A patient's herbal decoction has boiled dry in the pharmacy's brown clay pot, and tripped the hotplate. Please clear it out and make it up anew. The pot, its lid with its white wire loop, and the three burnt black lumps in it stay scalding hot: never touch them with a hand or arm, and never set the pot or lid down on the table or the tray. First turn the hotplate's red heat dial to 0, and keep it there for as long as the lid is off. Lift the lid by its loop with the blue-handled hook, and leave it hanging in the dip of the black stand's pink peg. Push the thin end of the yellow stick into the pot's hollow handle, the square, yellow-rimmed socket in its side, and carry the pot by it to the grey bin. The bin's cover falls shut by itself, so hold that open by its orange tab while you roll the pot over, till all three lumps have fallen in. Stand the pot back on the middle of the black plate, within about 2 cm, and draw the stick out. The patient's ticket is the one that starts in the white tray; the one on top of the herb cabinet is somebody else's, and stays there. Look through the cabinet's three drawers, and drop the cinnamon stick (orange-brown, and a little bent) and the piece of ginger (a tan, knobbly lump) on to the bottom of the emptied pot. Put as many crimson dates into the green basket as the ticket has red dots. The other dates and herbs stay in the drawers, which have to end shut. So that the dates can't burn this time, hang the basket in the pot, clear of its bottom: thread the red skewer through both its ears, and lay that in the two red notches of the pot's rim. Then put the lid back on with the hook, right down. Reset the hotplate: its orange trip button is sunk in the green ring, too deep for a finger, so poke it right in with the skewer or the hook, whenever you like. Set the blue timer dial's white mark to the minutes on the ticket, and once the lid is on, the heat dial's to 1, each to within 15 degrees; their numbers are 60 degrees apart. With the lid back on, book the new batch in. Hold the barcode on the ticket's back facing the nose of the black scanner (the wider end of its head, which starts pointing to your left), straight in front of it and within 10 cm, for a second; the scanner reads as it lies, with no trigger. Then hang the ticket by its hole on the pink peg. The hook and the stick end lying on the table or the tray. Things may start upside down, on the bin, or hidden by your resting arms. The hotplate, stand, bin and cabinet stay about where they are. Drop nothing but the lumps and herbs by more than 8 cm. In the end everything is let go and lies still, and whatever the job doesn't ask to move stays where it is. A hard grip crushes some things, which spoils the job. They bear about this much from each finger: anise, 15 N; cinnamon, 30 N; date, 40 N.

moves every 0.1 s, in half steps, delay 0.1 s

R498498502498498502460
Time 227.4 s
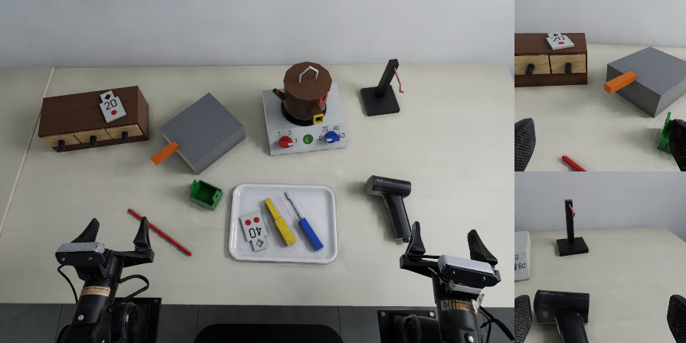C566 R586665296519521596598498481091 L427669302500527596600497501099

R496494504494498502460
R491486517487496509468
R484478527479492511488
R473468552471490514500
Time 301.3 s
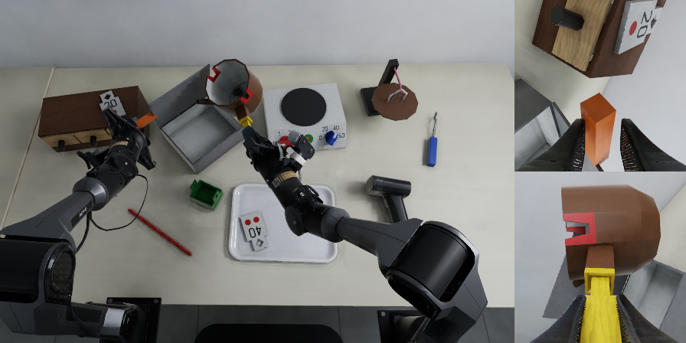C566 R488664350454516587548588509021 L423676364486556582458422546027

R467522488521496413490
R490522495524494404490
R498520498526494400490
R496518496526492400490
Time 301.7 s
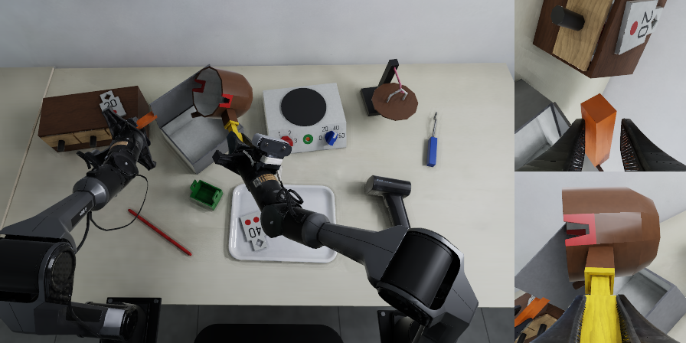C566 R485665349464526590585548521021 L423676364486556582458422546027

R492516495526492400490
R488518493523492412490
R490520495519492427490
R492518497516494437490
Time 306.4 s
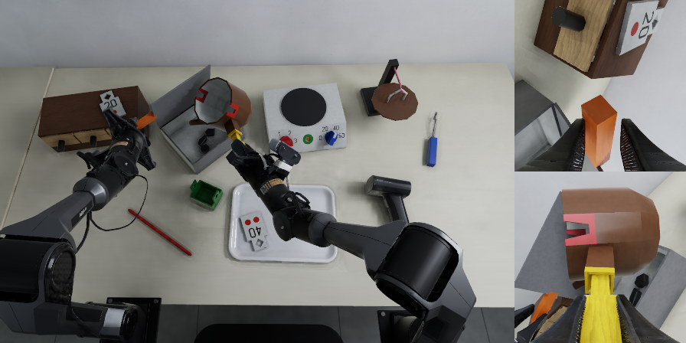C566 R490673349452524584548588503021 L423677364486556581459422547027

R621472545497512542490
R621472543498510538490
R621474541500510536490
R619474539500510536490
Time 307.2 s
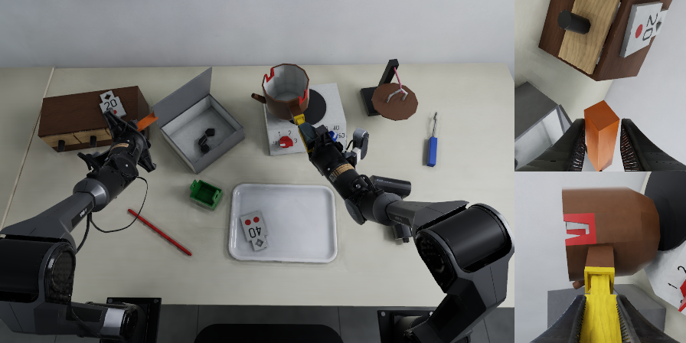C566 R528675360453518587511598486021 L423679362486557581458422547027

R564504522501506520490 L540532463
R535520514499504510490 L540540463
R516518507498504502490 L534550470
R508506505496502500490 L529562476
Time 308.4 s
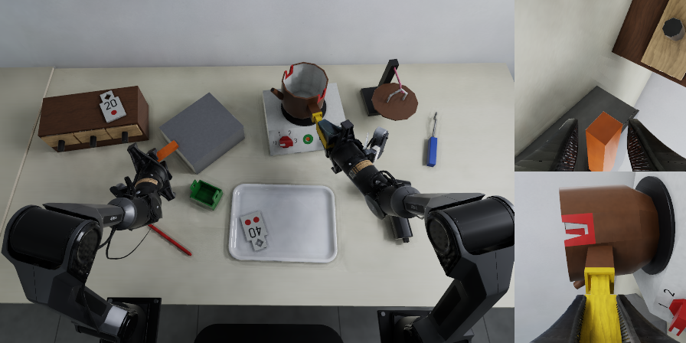C566 R534677362453518586503598481021 L431695351487556582459422547037

R508502505 L513470455
R506502504 L510480463
R506502504 L507490480
R506500504 L505496488
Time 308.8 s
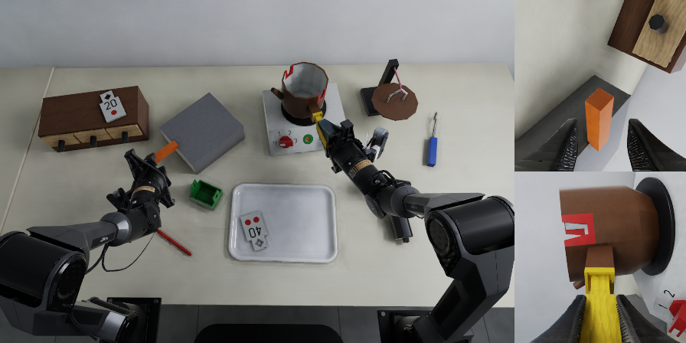C566 R534677362453518587503598481021 L432690345486555582459421546037

R506500502 L506500494
L506500496
L506500496
L506500496
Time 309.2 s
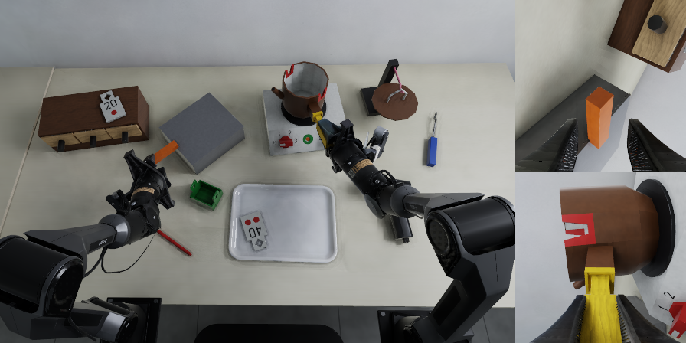C566 R534677363454518587504598481021 L433690345487555582459421546037

L504502498
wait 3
R500502498
hold
R498502494
R497502490
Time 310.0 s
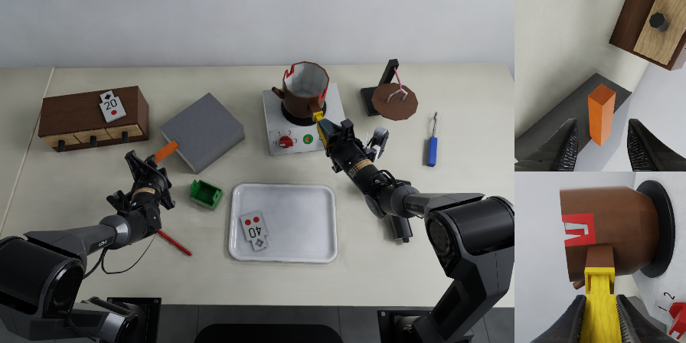C566 R535677363454519587503598481021 L433690345487556582459421547037

R499500484
R501498480
R500498476
R500496476
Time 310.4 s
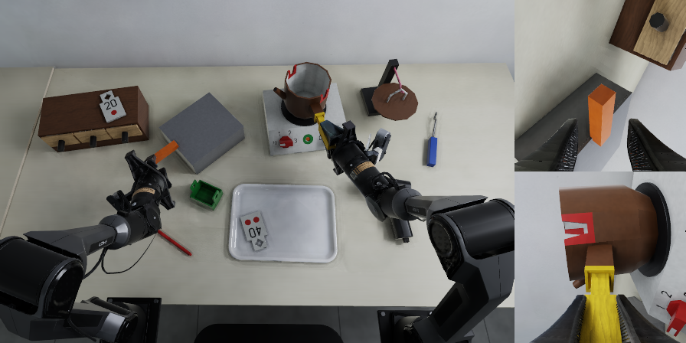C566 R536677361455519587503598480021 L433690345487556582459421547037

R500496476
R500496476
R500494470
R502492466
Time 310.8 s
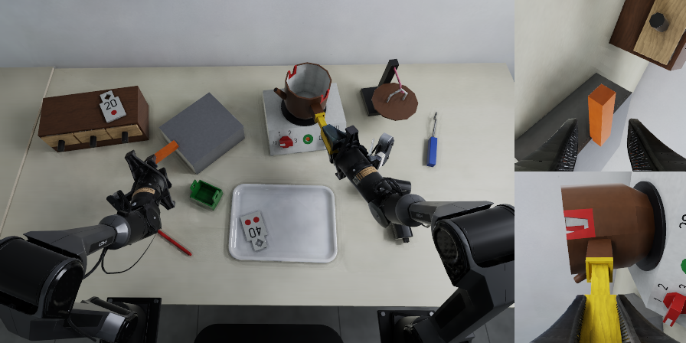C566 R537676356455519587503598480021 L433690345487556582459422547037

R505490460
R505490456
R505490460
R504490464
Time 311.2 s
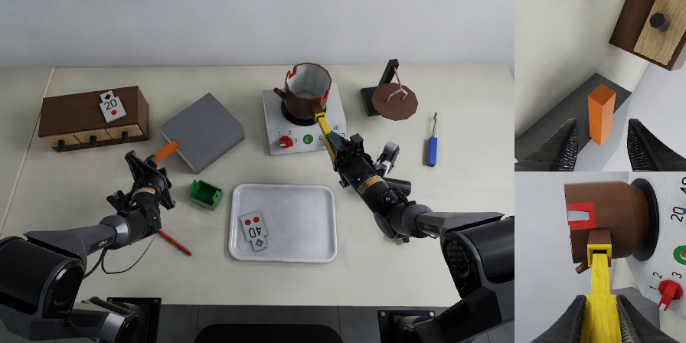C566 R538675351455519587503598480021 L433690345487556582459422547037

R500492474
R499494480
R495496488
R496496492
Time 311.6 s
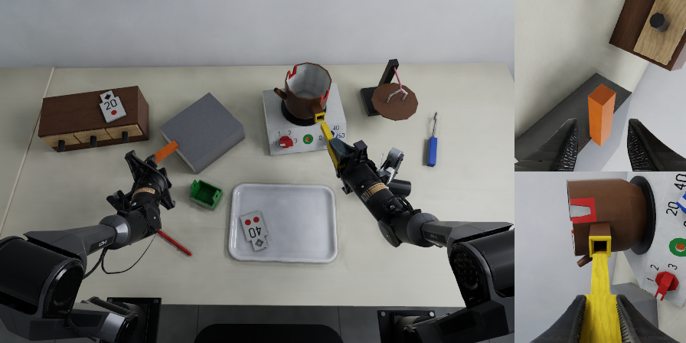C566 R539674348455519587503598480021 L433690345487556582459422547037

R496498494
R496498494
R494498496
R494498496
R496498496
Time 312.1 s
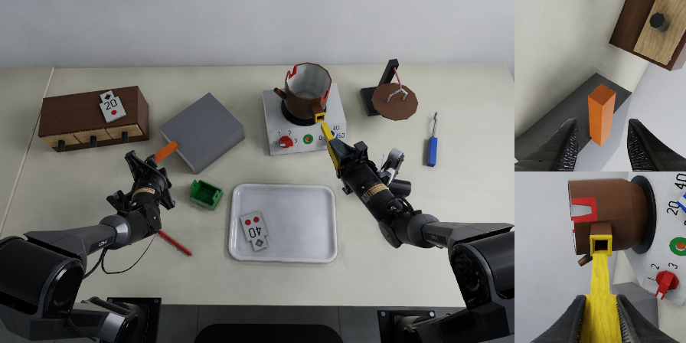C566 R539674347455519587503598481021 L433690345487556582459422547037

R496500496
hold
hold
hold
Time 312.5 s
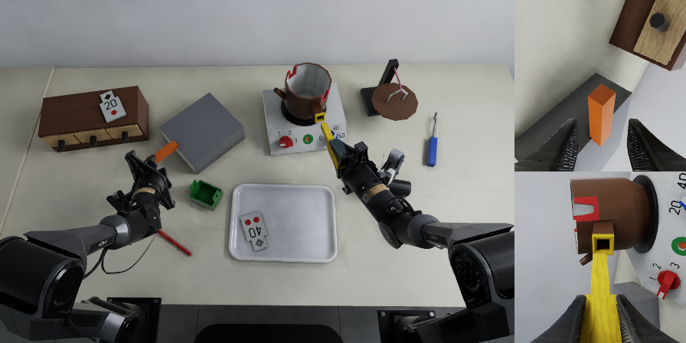C566 R539674347455518587503598481021 L433690345487556582459422547037

R501500492
R505498484
R526482464501502490490
R545466449507502484490
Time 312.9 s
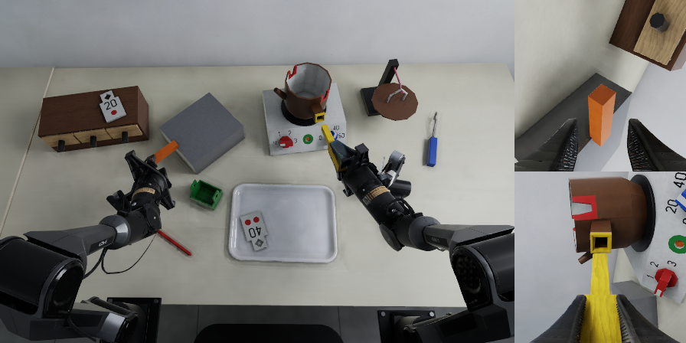C566 R540673344455518587504598481021 L433690345487556582459422547037

R582470469513506459490
R610484497518508439490
R625508536521510423490
R628524560521508419490
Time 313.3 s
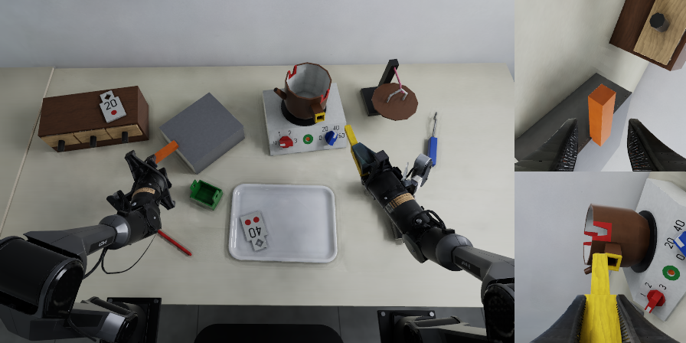C566 R558668343465520592535593493021 L433690345487556582459422547037

R631534570519506419490
R637542570515506419490
R640546555511506421490
R643546547509504423490
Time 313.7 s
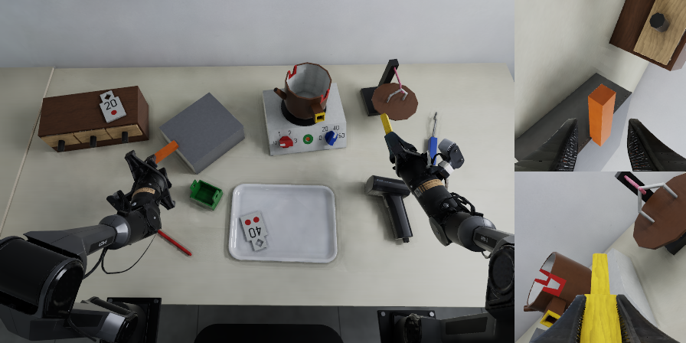C566 R578674353477525594568573497021 L433690345487556582459422547037

R646550533507504427490
R648552523506502430490
R647554513502500432490
R647556507500500434490
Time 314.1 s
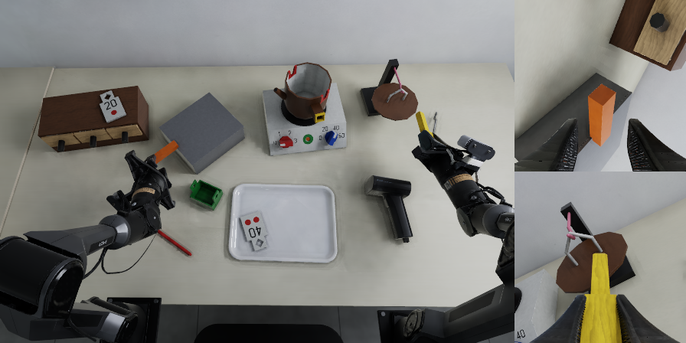C566 R605683357491529595593537498021 L433690345487556582459422547037

R641564517498500440490
R636570528499500446490
R623580540497500458490
R611588545496500466490
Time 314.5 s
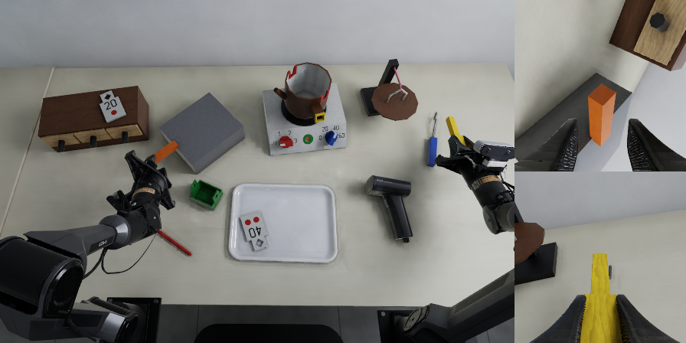C566 R624693361498531595599511499021 L433690345487556582459422547037

R572588532497502478490
R539586514495502488490
R516566503
R512542501
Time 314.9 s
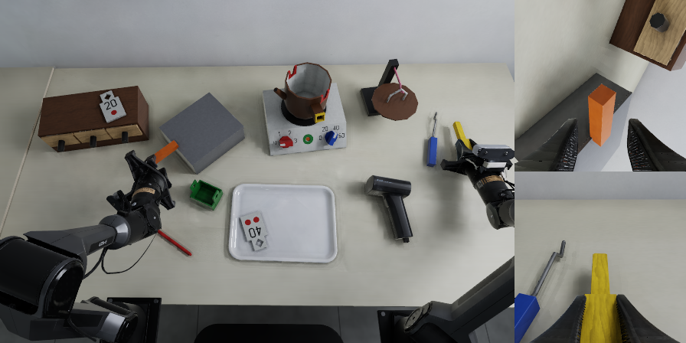C566 R631707364500534594600501500021 L433690345487556582459422547037

R512522503
R512512503
R512508501
R512508501
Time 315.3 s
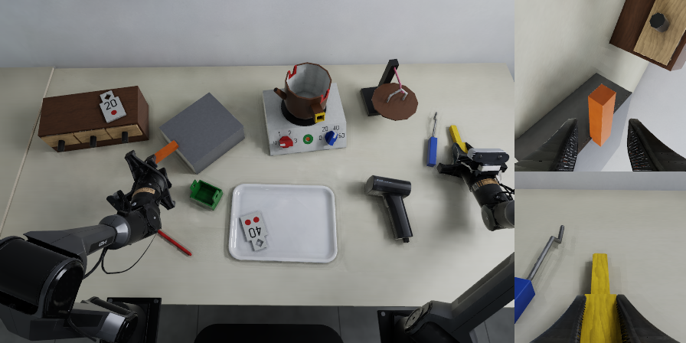C566 R632709365500533595600501500021 L433690345487556582459422547037

R512508501500504502524
R512508499500504502524
R510508499500504502520
R510504499
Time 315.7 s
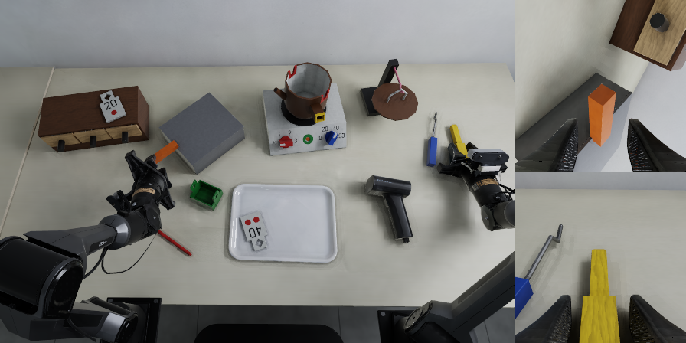C566 R632710364500533595600501499045 L433690345487556582459422547037

R506502500
hold
hold
hold
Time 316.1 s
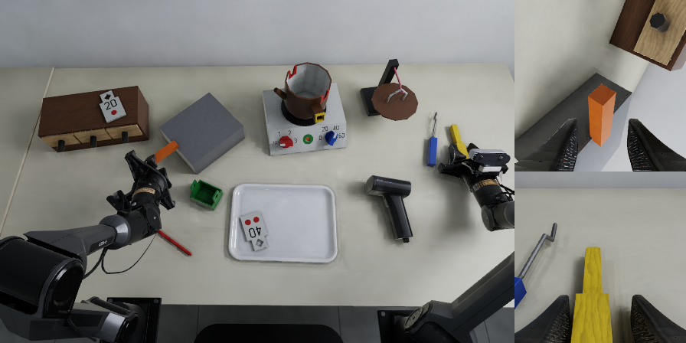C566 R633710364501532595600501498045 L433690345487556582459422547037

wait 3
R500494494 L499492490496504504500
R501490488 L497484482495508510500
R498474470 L506466476489526523500
R497458456 L514452473486544535500
R489426455496502494500 L526454498485560543500
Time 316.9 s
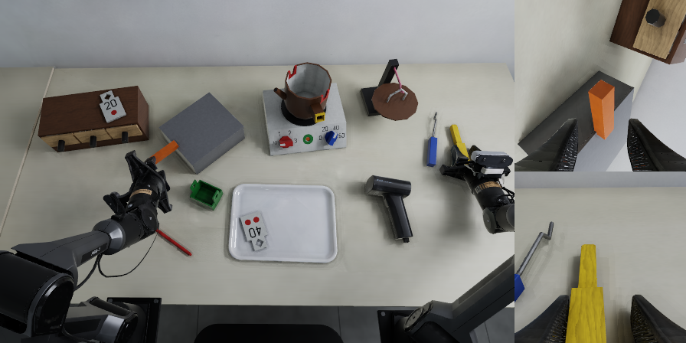C566 R634708361503533594600502497045 L434687341491559580473421555037

R481404459491504487500 L532460528487568549500
R464386466485512481500 L528468556489572553500
R450378473481518477500 L518472567492574557500
R434384464479520481500 L500486566490572561500
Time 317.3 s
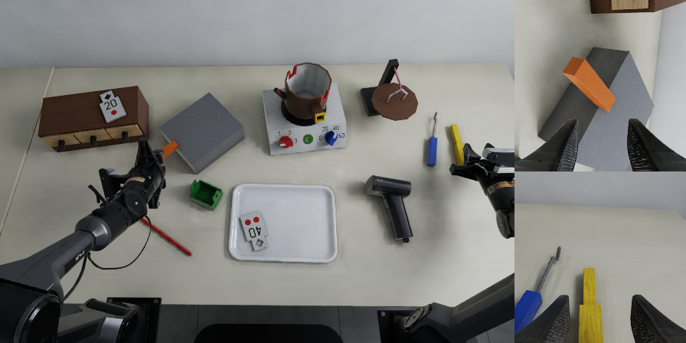C566 R631689355511536592599491492045 L438682347504565576515424564037

R429390448481522483500 L488494559488570561500
R421410427481520491500 L469500552486568563500
R416426411482520497500 L459502549484568563500
R411448397482516505500 L442506542482566563500
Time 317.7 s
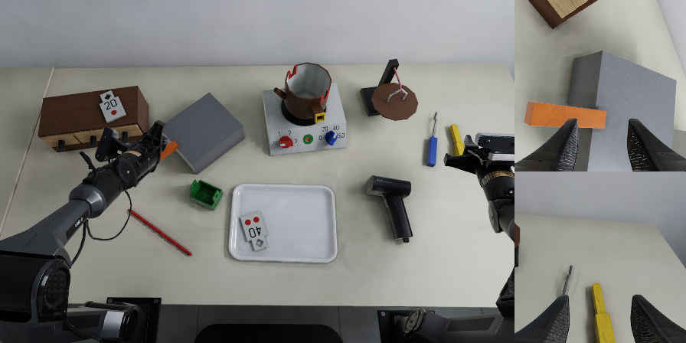C566 R617669344525543587597482481045 L434683357508575566565446553037

R407464390481514509500 L430508536480564561500
R406488382481508513500 L412508528478562564500
R404504378481504519500 L401508520476560562500
R408522378481500523500 L405506512475552556500
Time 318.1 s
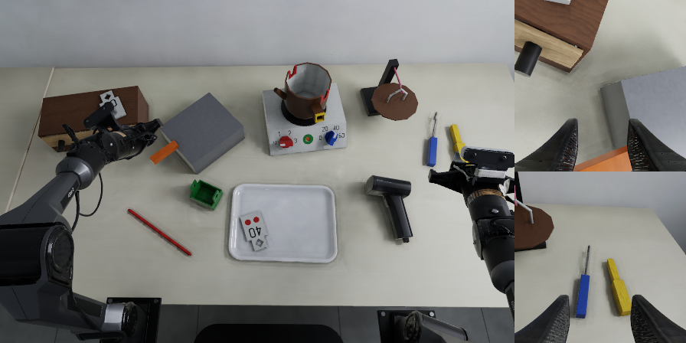C566 R601664326526551582597486478045 L421686361502584554592478531037

R410532381482494525500 L410504506477544548500
R419538397481490523500 L432500502482532535500
R428540412483488521500 L450496501488522525500
R448534437487490515500 L472492504495512512500
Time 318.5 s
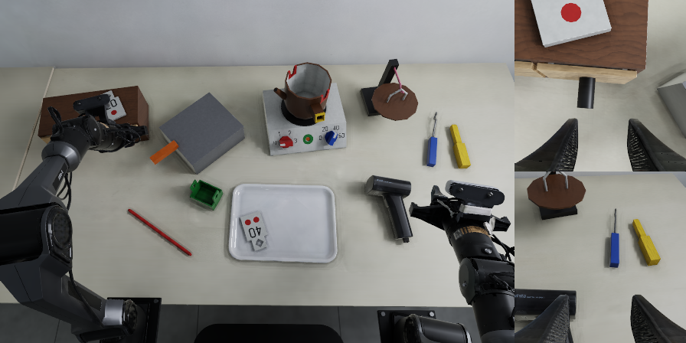C566 R589668311516559579598498482045 L411688361495589545599497516037

R465528454491492509500 L484490505498506506500
R480518473494494504500 L490490505
R487514485494496502500 L494490506
R491510491 L494490506
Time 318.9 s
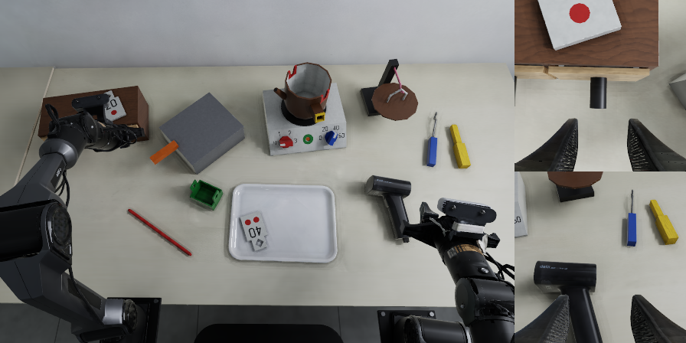C566 R586669307513560579599500484045 L410688361495590544599499514037

R496508492 L494490506
R498506492 L494492504
R498506492 L496494502
R498506494 L498496500
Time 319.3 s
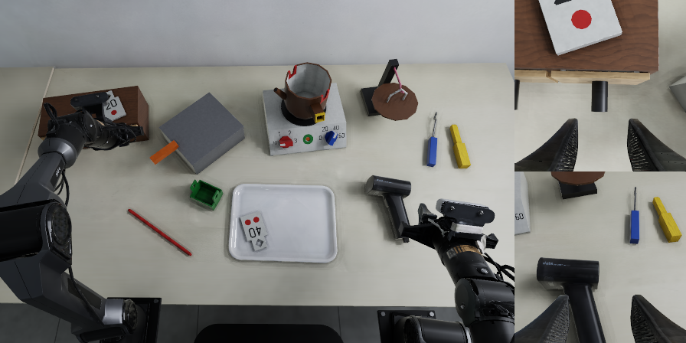C566 R586670306512561578599500485045 L410687362495589544599499514037

R498504496
hold
hold
hold
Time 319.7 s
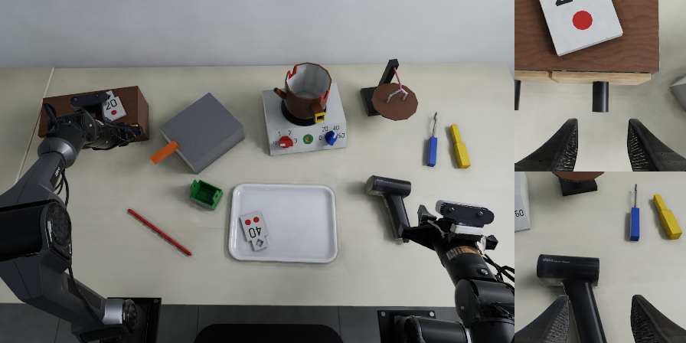C566 R586670306512562578599500485045 L410687362495589544599499514037

hold
L498506504
L499512508
L495530520
L494548530502500502500
L492552535
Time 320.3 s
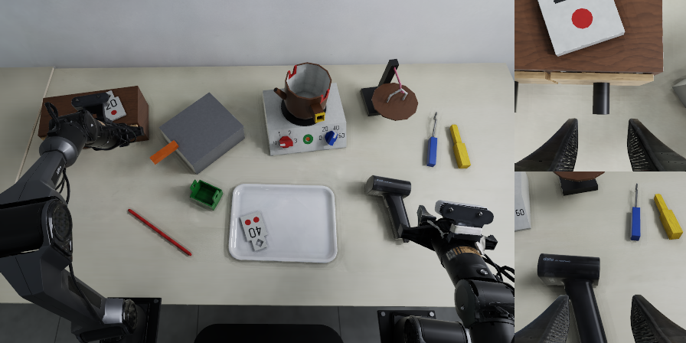C566 R585670306512562578599500485045 L409692364494590543599499514037

L494550534
L496536528
L498524524
L499512516504502502495
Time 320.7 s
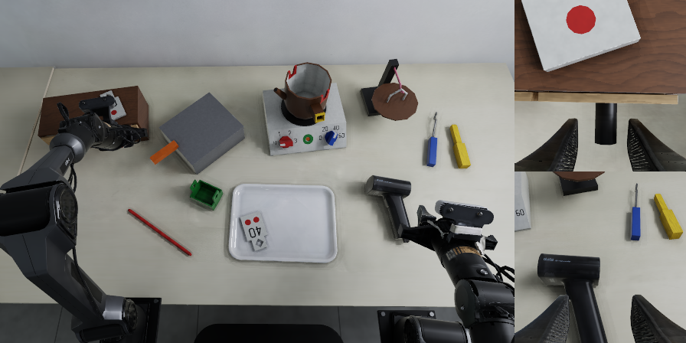C566 R585670306512562578599500485045 L408698367494590543599500514037

L501504512504502502495
L502502508502500502492
L502502506502500502492
L502502506502500500492
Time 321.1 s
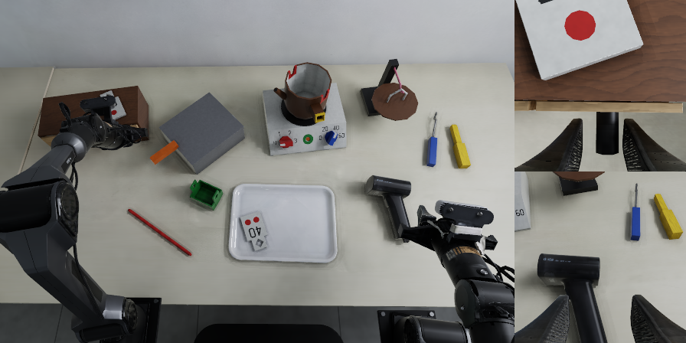C566 R585670306512562578599500485045 L408698367493590544599501513026

L502502506502498500492
L502502506502500500492
L502502504502500500492
L500500504502500500492
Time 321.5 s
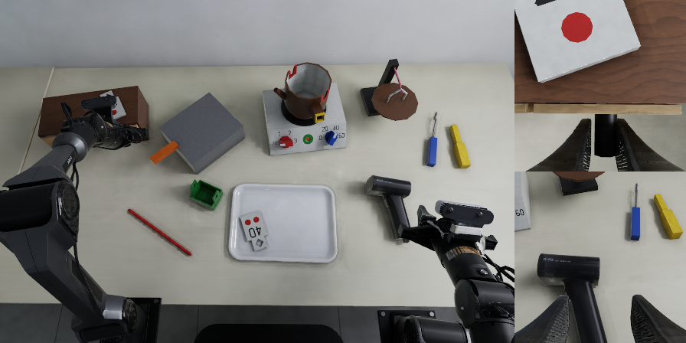C566 R585670306512562578599500485045 L409698368493589544599501513016

L498500502502500500493
L498500502500498500494
L498500502500500500495
L498500502502500500495
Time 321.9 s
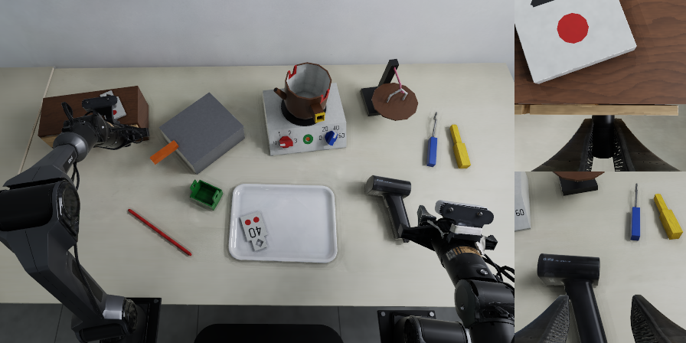C566 R585670306512562578599500485045 L409698368493589544599501513015

L500500494502498500506
L499500486
L502502466
L507502445
